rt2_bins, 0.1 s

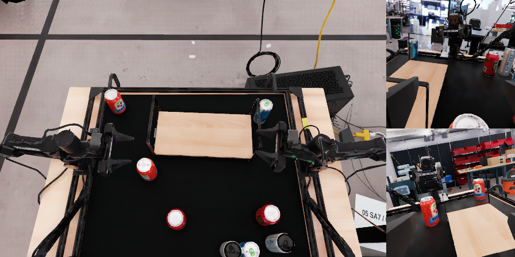R 29 -222 208, 22 97 9, 96 -20 -17, 80. L -4 224 214, 3 -100 -3, -100 -3 8, 80. Camera -306 -10 1045, 42 2 -91, 1 -100 -1

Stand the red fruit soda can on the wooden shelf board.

0 128 128 128 128 128 128 0 124 130 124 142 128 128 0
